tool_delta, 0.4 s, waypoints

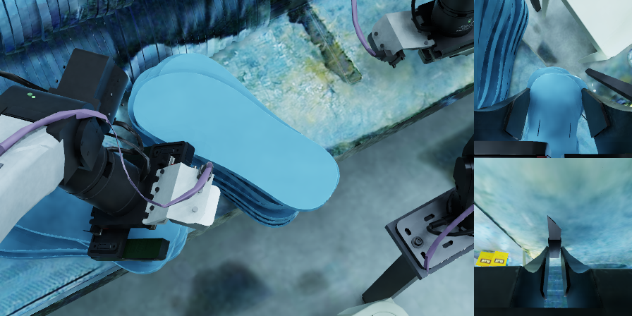R 339 789 520, 12 99 4, -32 0 95, 17. L -89 722 225, 57 81 -12, -21 0 -98, 79. Camera 804, 1 92 39, 100 -1 0

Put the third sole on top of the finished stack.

R500500500500500500494 L499499503500500501482
